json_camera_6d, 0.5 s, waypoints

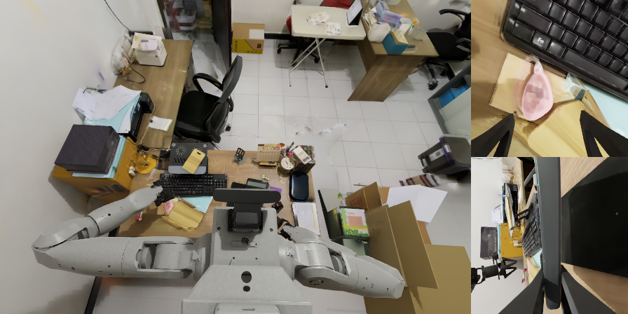R 142 302 1245, -65 -43 63, 36 55 75, 15. L -420 253 1283, -5 33 94, 89 -41 19, 67. Camera 1361, 1 -45 -89
{"right": {"position": [0.142, 0.302, 1.245], "rotation": [0.671, -0.714, 0.199, 0.360, 0.549, 0.754], "gripper": 0.015}, "left": {"position": [-0.420, 0.253, 1.283], "rotation": [-0.446, -0.852, 0.274, 0.894, -0.407, 0.186], "gripper": 0.067}}

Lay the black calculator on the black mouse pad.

{"right": {"position": [0.073, 0.313, 1.282], "rotation": [0.693, -0.701, 0.171, 0.372, 0.551, 0.747], "gripper": 0.000}, "left": {"position": [-0.430, 0.291, 1.297], "rotation": [-0.533, -0.787, 0.311, 0.845, -0.472, 0.252], "gripper": 0.068}}
